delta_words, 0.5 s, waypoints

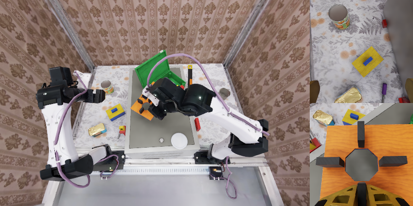R -25 512 271, -53 78 33, 55 2 83, 8. L -325 541 368, 8 82 57, 99 -1 -13, 92. Camera 845, -3 87 50, 100 3 0

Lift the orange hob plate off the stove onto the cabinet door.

R left 14 up 6 near 71 tipaway 3 ccw 9 tipleft 3 close 8 L right 0 open 1
